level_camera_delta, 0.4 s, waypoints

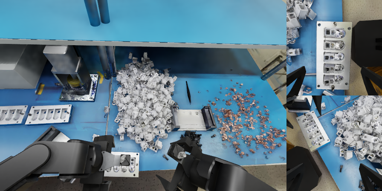R 106 428 33, -55 77 32, 50 0 86, 96. L -69 491 28, 35 94 0, 0 0 -100, 99. Camera 553, 7 86 51, 100 -8 0

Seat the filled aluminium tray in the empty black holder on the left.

R506497503500502500499 L502507496499500500501
